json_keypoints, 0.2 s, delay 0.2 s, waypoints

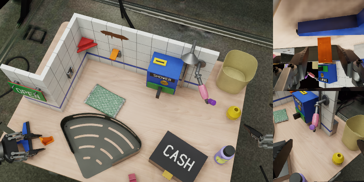R 454 -143 252, 50 71 -50, 82 -57 0, 100. L 226 474 25, 57 -65 -51, 75 66 -1, 45. Camera 83 78 994, 41 14 -90, 32 -95 0
{"right": {"points": [394.6, -227.9, 311.5, 404.8, -108.2, 251.6, 503.7, -176.9, 252.2]}, "left": {"points": [158.6, 551.9, 85.3, 250.8, 495.1, 24.2, 201.9, 452.1, 25.0]}}

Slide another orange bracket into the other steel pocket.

{"right": {"points": [395.7, -228.1, 312.1, 405.3, -108.2, 252.5, 504.4, -176.5, 252.6]}, "left": {"points": [169.4, 544.5, 82.3, 260.6, 486.3, 22.4, 216.0, 446.7, 22.6]}}
